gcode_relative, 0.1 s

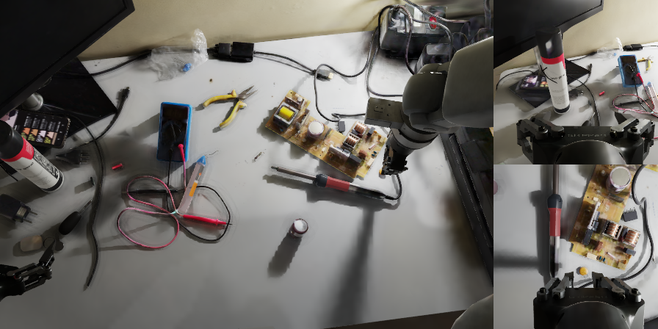R 395 -327 46, 0 -1 -100, 94 -34 0, 29. L 302 351 173, 79 -19 -59, -27 -96 -4, 102. Camera 88 -4 999, 34 -4 -94, -12 -99 0

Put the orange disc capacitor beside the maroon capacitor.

T1 G91 G1 X0.9 Y-1.1 Z-1.5 A0.0 B0.0 C0.0 S28.4
